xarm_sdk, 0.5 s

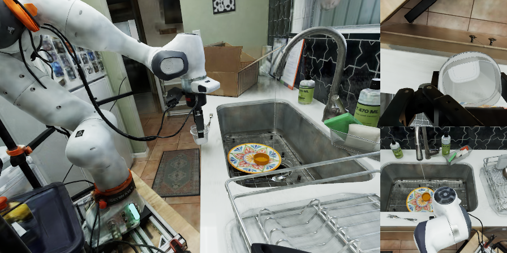R 328 -106 322, 0 1 -100, 62 78 1, 75. Camera -93 -593 659, 55 71 -43, 74 -66 -14
arm.set_servo_cartesian([327.6, -105.7, 321.5, 179.5, -0.6, 141.7])
arm.set_gripper_position(721)

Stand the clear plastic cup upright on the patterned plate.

arm.set_servo_cartesian([324.6, -107.1, 323.2, 179.7, -0.2, 142.0])
arm.set_gripper_position(330)
